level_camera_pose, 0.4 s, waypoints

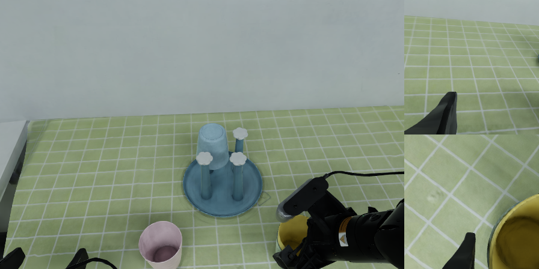R 147 494 214, -29 89 35, 77 0 64, 87. L -239 417 160, 13 31 94, 99 -14 -9, 100. Camera 573, -3 72 69, 100 4 0
R537623304471589535577500564087 L440604290513531594599486491100

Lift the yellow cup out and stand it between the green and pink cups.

R537621303471589535577500564088
